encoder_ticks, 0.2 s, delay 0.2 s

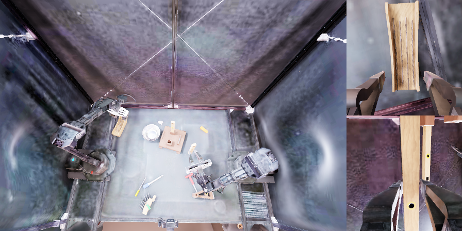R joints 27 10 39 -77 86 -38, 62 -121 158, 92 32 -22, -33 95 1, 22. L joints 73 1 28 -1 59 0, 305 361 76, 0 -1 -100, 33 94 -1, 62. Camera -165 3 1142, 42 -1 -91, 1 -100 1
2358,2166,2492,1175,3022,1613,22,2876,2063,2372,2035,2721,2052,62

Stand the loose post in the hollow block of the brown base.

2358,2166,2492,1175,3023,1613,9,2874,2081,2395,2035,2680,2017,64
